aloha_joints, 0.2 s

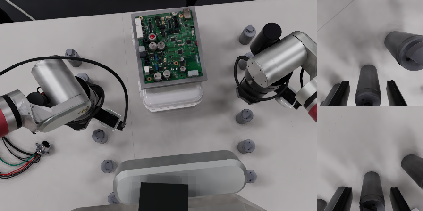R joints -33 -41 30 -79 -41 74 65, 326 -271 51, 0 0 -100, -77 63 0, 54. L joints -57 41 -72 -83 -129 -62 -28, 305 163 49, 0 0 -100, -84 54 0, 54. Camera 134 -9 944, 18 -2 -98, -10 -99 0
[-0.992, 0.717, -1.260, -1.444, -2.243, -1.087, -0.481, 0.61, -0.581, -0.710, 0.529, -1.375, -0.718, 1.291, 1.141, 0.62]

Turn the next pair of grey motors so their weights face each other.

[-0.992, 0.717, -1.260, -1.444, -2.243, -1.087, -0.481, 0.27, -0.580, -0.712, 0.526, -1.374, -0.726, 1.286, 1.134, 0.28]
